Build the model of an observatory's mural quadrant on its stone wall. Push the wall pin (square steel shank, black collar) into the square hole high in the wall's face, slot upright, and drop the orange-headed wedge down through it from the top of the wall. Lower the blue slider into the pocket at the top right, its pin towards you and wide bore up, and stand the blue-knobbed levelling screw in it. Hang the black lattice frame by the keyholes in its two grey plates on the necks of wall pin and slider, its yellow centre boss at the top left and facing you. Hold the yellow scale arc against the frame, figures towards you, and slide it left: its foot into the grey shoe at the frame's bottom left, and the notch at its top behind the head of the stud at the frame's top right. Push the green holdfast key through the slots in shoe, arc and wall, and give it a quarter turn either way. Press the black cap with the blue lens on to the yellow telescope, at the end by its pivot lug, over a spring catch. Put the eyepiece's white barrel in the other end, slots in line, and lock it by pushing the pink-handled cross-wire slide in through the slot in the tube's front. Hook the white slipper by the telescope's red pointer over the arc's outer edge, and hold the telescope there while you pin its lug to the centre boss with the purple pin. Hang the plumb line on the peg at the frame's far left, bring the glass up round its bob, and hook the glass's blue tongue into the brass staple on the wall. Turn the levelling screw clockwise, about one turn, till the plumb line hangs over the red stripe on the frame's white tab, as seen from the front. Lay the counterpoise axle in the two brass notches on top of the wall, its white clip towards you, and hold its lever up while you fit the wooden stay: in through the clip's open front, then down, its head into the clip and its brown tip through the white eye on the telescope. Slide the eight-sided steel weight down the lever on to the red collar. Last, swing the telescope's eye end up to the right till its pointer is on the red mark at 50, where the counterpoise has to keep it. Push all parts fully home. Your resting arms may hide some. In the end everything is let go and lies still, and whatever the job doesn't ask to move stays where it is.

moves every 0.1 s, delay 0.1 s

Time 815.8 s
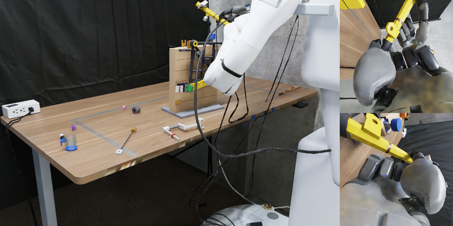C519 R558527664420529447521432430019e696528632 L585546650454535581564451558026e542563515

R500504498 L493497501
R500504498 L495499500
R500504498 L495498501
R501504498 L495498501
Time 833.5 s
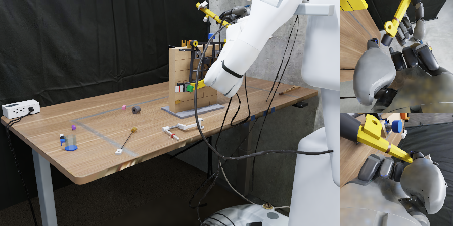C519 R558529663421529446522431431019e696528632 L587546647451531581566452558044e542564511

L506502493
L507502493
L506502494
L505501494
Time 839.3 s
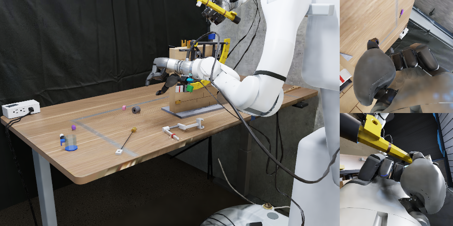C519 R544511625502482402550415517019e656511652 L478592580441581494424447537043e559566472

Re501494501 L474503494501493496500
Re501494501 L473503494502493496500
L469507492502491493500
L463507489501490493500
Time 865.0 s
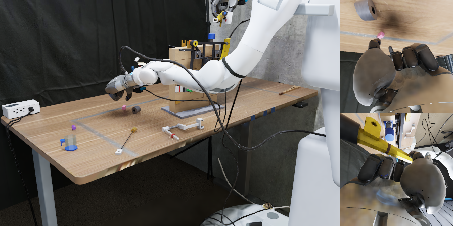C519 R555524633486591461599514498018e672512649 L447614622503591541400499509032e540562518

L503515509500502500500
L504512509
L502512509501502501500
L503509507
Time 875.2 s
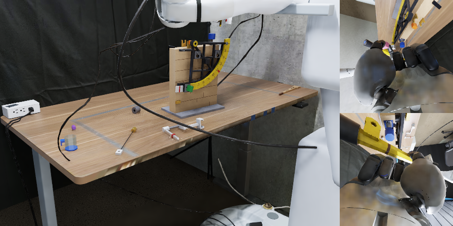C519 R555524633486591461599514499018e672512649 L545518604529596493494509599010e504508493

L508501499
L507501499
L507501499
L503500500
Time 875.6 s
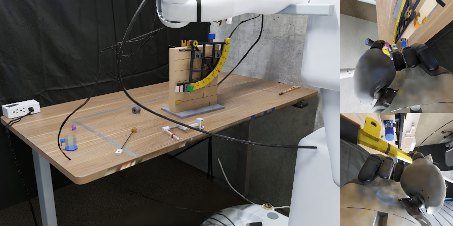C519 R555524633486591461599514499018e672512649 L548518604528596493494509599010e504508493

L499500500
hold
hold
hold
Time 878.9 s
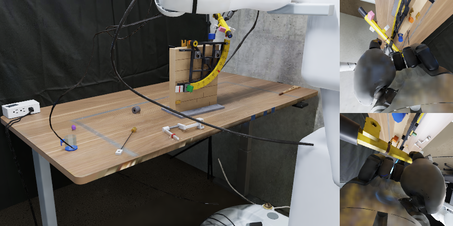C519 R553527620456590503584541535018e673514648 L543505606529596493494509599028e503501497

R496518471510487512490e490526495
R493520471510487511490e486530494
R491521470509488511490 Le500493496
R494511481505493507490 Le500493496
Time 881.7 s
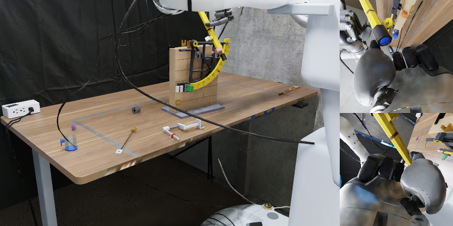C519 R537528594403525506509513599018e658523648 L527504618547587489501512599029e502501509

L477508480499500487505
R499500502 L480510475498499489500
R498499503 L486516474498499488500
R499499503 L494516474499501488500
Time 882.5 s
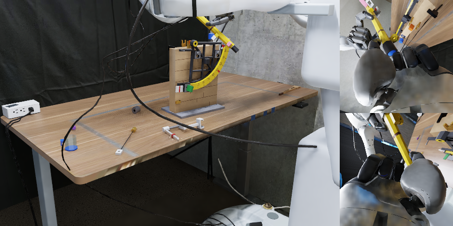C519 R538528594403525505509513599018e658523648 L522510603569571487506513599035e503506499

L508507490498503495500
R498500503 L509507491498503496500
R497498504 L509508491498503497500
R497497505 L509508491498504497500
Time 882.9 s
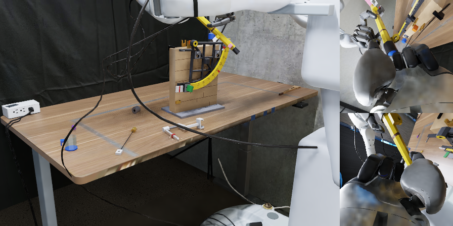C519 R539529593404527504508513599018e658523648 L523511601573567486507513599035e503506498

R496495506 L510509491498504497500
R495494506500502502490 L510510490497504497500e500496496
R494494507501502503490 L509510491497504498500e500495496
R493493508501503503490 L508510493497504500500
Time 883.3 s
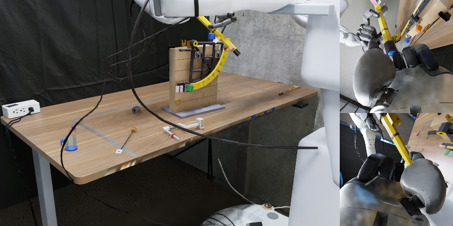C519 R540530592404528503507514599018e658524648 L524511599576563484510513599035e503506496

R492492509501503503490 L507509495497503500500
R492491509501503503490 L507509495498503500500
R492491509501503503490 L507509495498503501500
R491491509501503504490 L506509495498503501500
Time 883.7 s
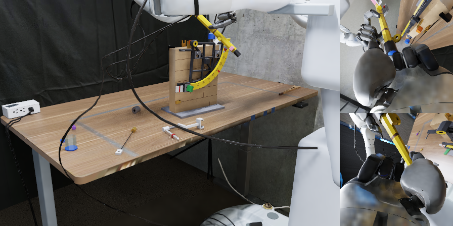C519 R540531592404528503507514599018e658524648 L524511599575564484510513599036e503506496

R491491510501503504490 L506508495498503500500
R491490510501503504490 L506508495498502500500
R492490509501503504490 L506509496497502500500
R492490509501503503490 L506509496497503500500
R492490510501503503490 L506509496498503501500
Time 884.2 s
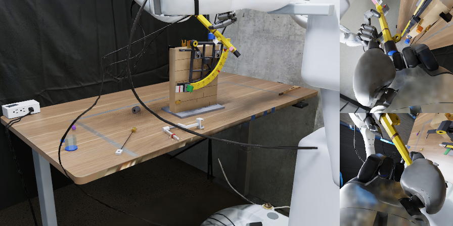C519 R540531592404528503507514599018e658524648 L525511599576563484510513599036e503506496

R491490510501503504490 L506509496498503501500
R491490509501503504490 L506508496498502500500
R491490509501503504490 L505508496498502500500
R491490510501503504490 L506508496498502500500
R491490510501503504490 L506508496498503500500
R491490509501503504490 L495506498498503500500
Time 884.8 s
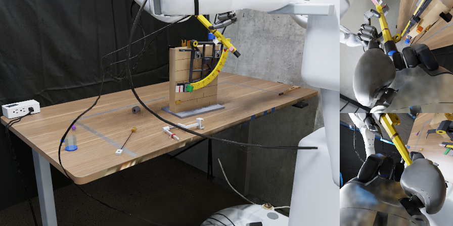C519 R540531592404528503507514599018e658524648 L525511599576563484510513599036e503506498

R492490509501502504490 L485504500497503500500
R492490509501502503490 L478501504
R495493506 L476498505
R498484506501501508490 L477491508499499497500
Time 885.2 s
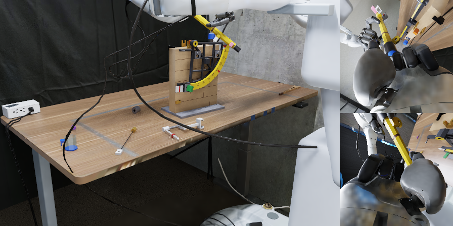C519 R537526595403522507510513599018e660524647 L517511600575562479514516598036e503505505

R501476506500499514490 L477486510498497494500e499488521
R504472506499498516490 L481481510496496489500e499487517
R505474505498498515490 L485479510494495486500
R504475506498499515490 L495480509494496487500
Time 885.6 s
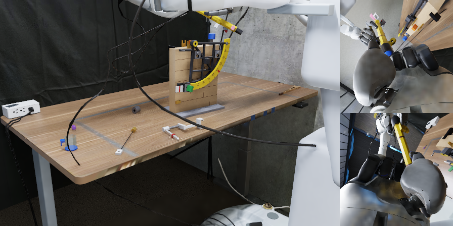C519 R536514599400501507507515599017e666526646 L511504603584550480512519597036e502503510

R503477505499499515490 L502482508496497489500
R503478505499498514490 L508486505498498493500
R503481503498498512490 L509490502499499497500
R502489502498498508490 L507494500
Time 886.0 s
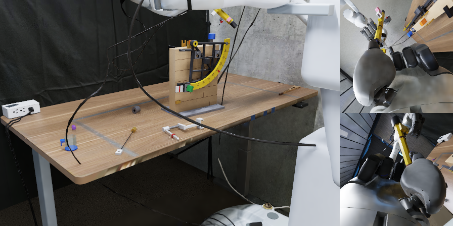C519 R536502603403478507504517599017e671529644 L513499605590539480512522597036e502502510

R502499498499498503490e505498500 L508494500499499499500e499492489
R502504496e504494502 L511493500e499491487
R501506496 L511494499499499499500
R501505495 L510494499
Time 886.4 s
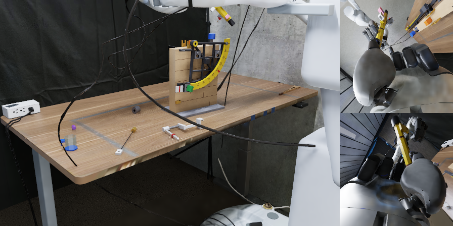C519 R536501604404474507502517598017e673529643 L517497606590538480512523597036e502500507

R501505495 L508495500
R501505495 L504496500
R501504497 L503496500
R501503498 L504495500
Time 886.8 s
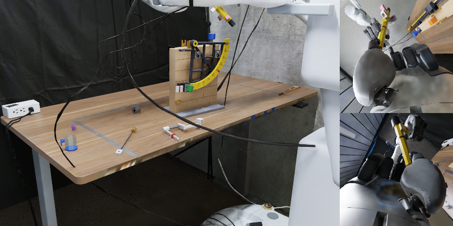C519 R536502603403475506502517598017e673529643 L520496605591537480512523597036e502500505

R501502498e502494502 L505495500500499499500
R501501498e503493502 L505495500
L503496500
L501497500
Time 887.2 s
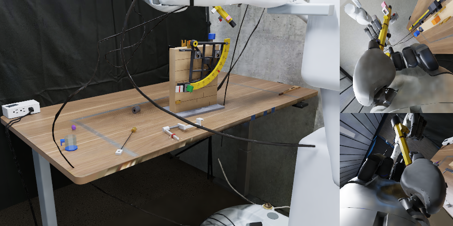C519 R537502603403476506501517598017e673528644 L523495605591537480512524596036e502499503

L499497500
L498497500
L498498501
L499498501
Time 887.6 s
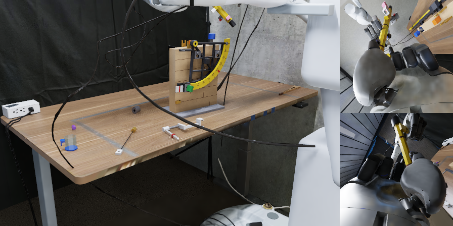C519 R537502603403476506501517598017e673527644 L523495605591537480512523597036e502499503

hold
hold
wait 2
L503498498501497492500
L506496497503495486500
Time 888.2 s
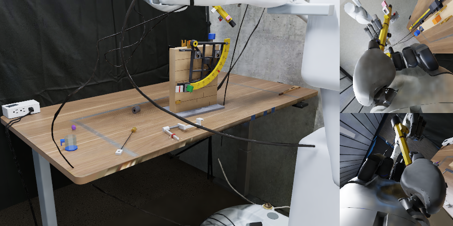C519 R537502603403476506501518598017e674527644 L523493606593533483511521597036e502500501

L504502496501496489500
L505503496501497490500
L505498497502496488500
L506500497501496489500
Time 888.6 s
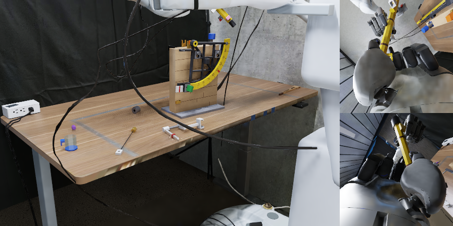C519 R537502603403476506501518598017e674527644 L525492605598517489508517598036e503503495

L504503497500498494500
L502502498
L501499500500500500484
L501496501500500500484
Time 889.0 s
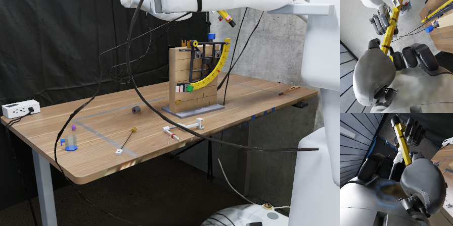C519 R537502603403476506501518598017e674527644 L526492604599512491507516598030e504505492

L501497501500500500473
L500497501501500500479
L500498500501500500483
L500498500500500500483
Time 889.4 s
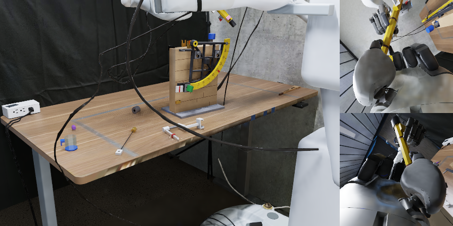C519 R537502602403476506501518598017e674527644 L526492604599511491507517598020e504504492

L500498500500500500483
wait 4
R502501499 L505496499501501508490
R503501497 L510494497501503515490
R504500495 L514491495502504518490
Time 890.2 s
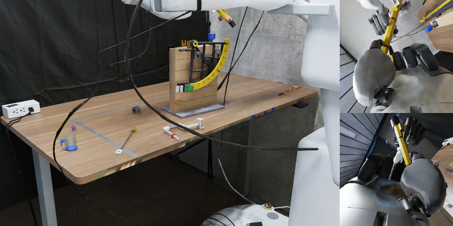C519 R537502602403476506501517598017e674527644 L527491604597521490506517598020e504502492

R504501495 L516491495502504518490
R505501495 L517492495501504518490
R505501495 L517493495501504518490
R504501495 L517494495501504517490
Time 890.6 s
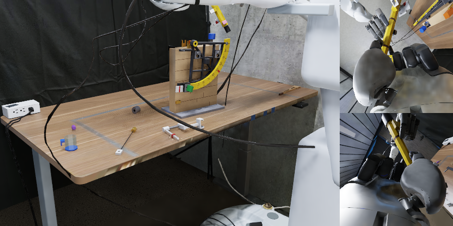C519 R539502600403476506501517598017e676527643 L532489602588545487506517598020e503497492

R504501495 L517495495501504517490
R504500496 L517496495501504516490
R504500496e505494501 L516496495501504515490
R503500496e505494501 L515497495501504514490
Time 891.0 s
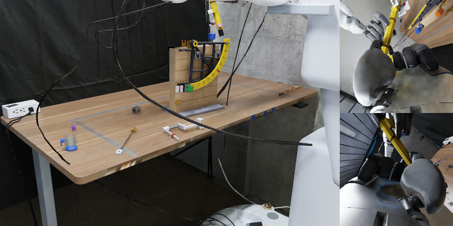C519 R541502599403476506501517598017e678526643 L537487601575564485505517598019e503491493

R503501496 L515498495501503513490
R502500496 L514499495501503512490
R502500496 L514499495500503512490
R501500498 L510500497500503507490
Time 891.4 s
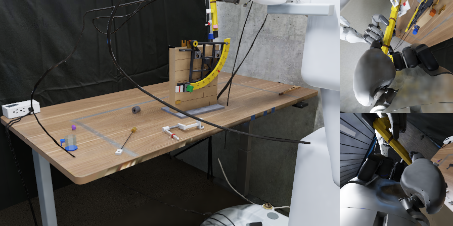C519 R542502597403476505501517598017e679525643 L541487599563576484505517598019e503488493

L507500498500502502490
R500501500500500500528 L505501499
R500501500500500500528 L504501499
R500501500500500500520 L504501499
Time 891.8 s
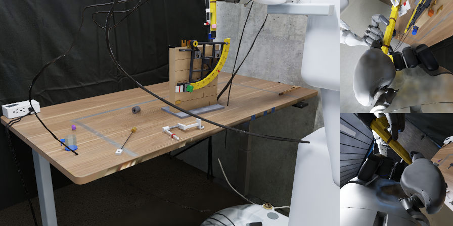C519 R542502598403476506501517598037e679524643 L543487599561577483506517598019e503487493

hold
hold
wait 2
R510500499
R518500498
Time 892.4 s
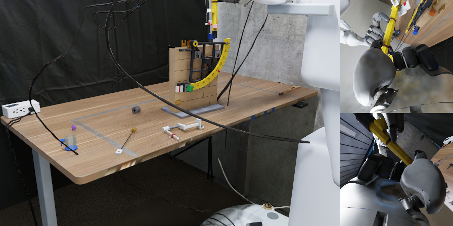C519 R543502598403476506502518598040e681524642 L543487599561577483506517598019e503487493

R520500498
R512501498
R510501498
R511500498e509504494
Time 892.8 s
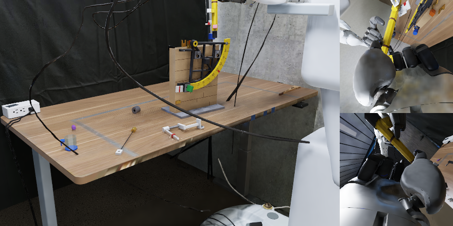C519 R549502597403476506502517598040e688521640 L543487599561577483506517598019e503487493

R511501498e508507493
R509500498
R509500498
R509500498
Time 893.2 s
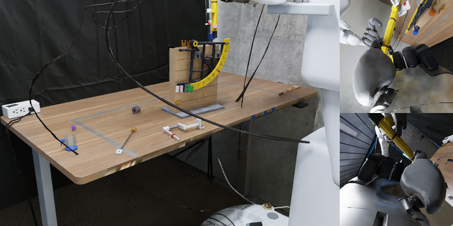C519 R552502597403475506502517598040e691522638 L543487599561577483506517598019e503487493

R509501498e504510494
R506500498e500514495
R503499499
R502499499
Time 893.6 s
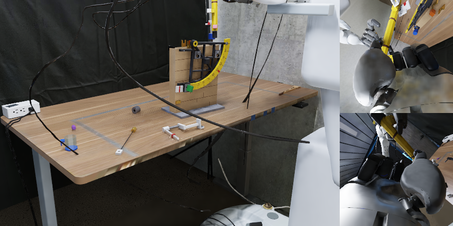C519 R554502597403476506502517598040e693524636 L543487599561577483506517598019e503487493

R501499498
R501499498
R501499498
hold
hold
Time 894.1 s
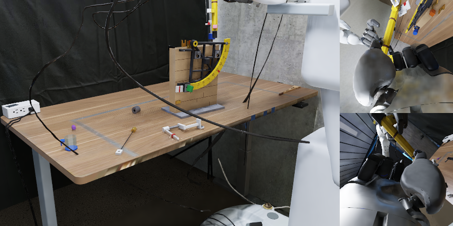C519 R554502597403476506502517598040e693524636 L543487599561577483506517598019e504487492

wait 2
R500504497500503498500 L495504498500497500490
R499508494500506496500 L490508496500494500490
R497512492501507495500 L484512494500491500490
R495513492502507495500e495508500 L482513492500490500490
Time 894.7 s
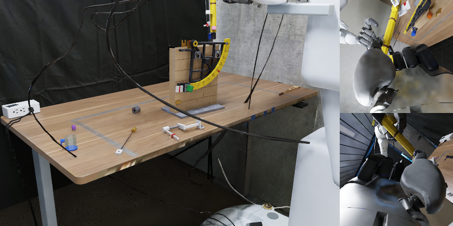C519 R554505595403480512508517598040e693523636 L540489598562578487500517599019e505488488

R492514491502507496500e490512502 L480515491500488500490
R490511489501507497500 L479516491500488500490
R488514487501507496500 L478518490500487499490
R487515486501507496500 L477519490500486499490
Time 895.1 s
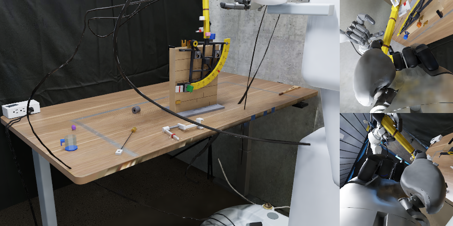C519 R549512590404487523521514597040e687527638 L531496594563578500481516597019e509490476

R484516485501506496500 L475520488499485500490
R482516484501506496500 L475520488499485500490
R480516483501506496500 L474523487500484500490
R479516482501505496500 L470528485500481499490e520542476
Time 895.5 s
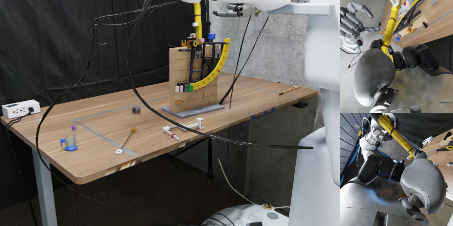C519 R543518586406492532531512594040e675531641 L525500592562578507470516594019e513494469

R477517481501505496500 L464532482499478499490e520558477
R476518482501506496500 L459534479500475499490e521570478
R475518483501506496500 L455533474500472498490e524574477
R475518483501506495500 L450532471501471497490e527571475
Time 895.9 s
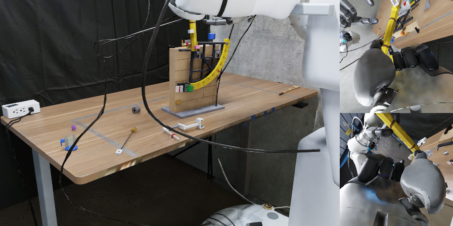C519 R532526579409497542541508591040e652538640 L517509590558579517453516587019e517509465

R474518485501506495500 L451529470501472497490e528560476
R474518485501506495500 L460526474501477497490e526543480
R474518488501507495500 L477520484501485498490
R476516489501506496500 L485514491500490499490
